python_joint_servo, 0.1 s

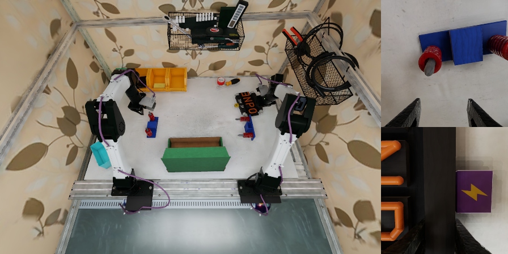R joints -14 129 96 -39 -8 -22, 490 -405 28, 34 6 -94, 17 -99 0, 24. L joints -1 121 107 -78 6 102, 397 287 118, -5 -8 -100, -98 20 3, 43. Camera -114 -4 840, 49 3 -87, 0 -100 -4
right.servo_j([-0.248, 2.250, 1.681, -0.686, -0.136, -0.392])
right.gripper.move(0.024)
left.servo_j([-0.014, 2.121, 1.865, -1.367, 0.099, 1.774])
left.gripper.move(0.043)

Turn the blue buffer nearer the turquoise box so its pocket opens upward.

right.gripper.move(0.000)
left.servo_j([0.176, 2.078, 1.736, -1.431, 0.557, 1.933])
left.gripper.move(0.045)
